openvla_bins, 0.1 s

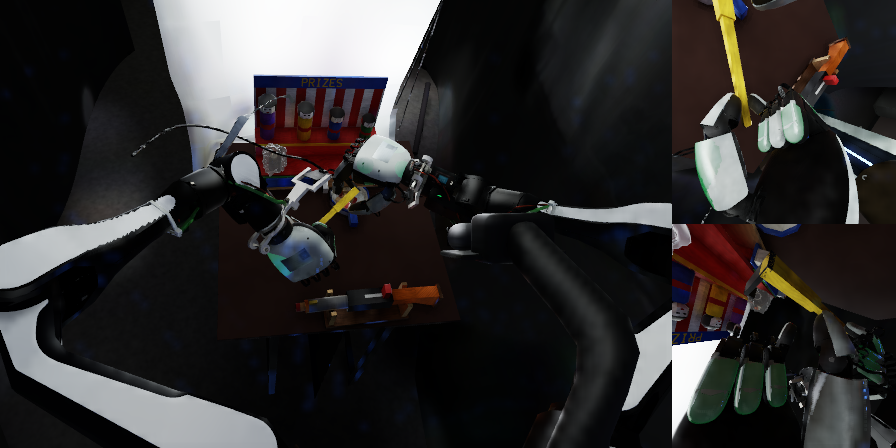R 19 -50 858, -75 65 16, 66 75 6, 29, tips 45 100 69, 47 46 72, 21 76 6, 35 73 -11, 48 72 -25. L -57 27 832, -19 8 98, 62 78 6, 9, tips 31 -88 70, 31 -52 72, 20 -73 13, 36 -71 1, 49 -73 -16. Camera 800, 13 -54 -83

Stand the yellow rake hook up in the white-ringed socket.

126 128 131 127 128 128 91 128 128 128 128 128 128 128 128 128 128 128 128 128 128 128 128 128 128 128 128 128 0 128 128 128 128 128 128 128 128 128 128 128 128 128 128 128
